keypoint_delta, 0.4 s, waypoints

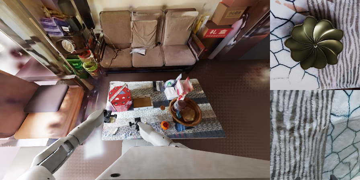R 7 1054 220, -9 87 49, -17 -50 85, 26. L -319 1006 233, 0 100 -1, -4 -1 -100, 89. Base. Camera 1100, -2 86 52, 100 2 0

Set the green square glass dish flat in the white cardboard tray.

R502514505500499502501504494 L501500501499499497498501497 B499500500
